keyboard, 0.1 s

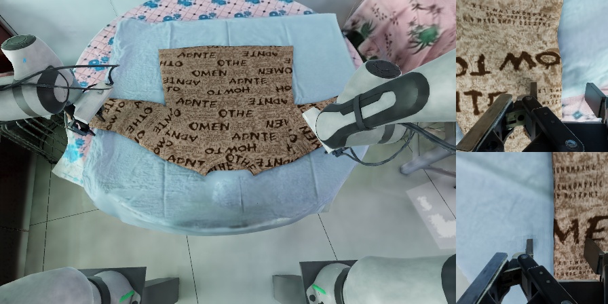R 324 707 370, 0 100 0, -43 0 90, 60. L -455 702 434, 0 100 -1, -33 -1 -94, 58. Camera 718, 0 90 43, 100 0 0

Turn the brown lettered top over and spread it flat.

R> x42 L> d1 w1 x42
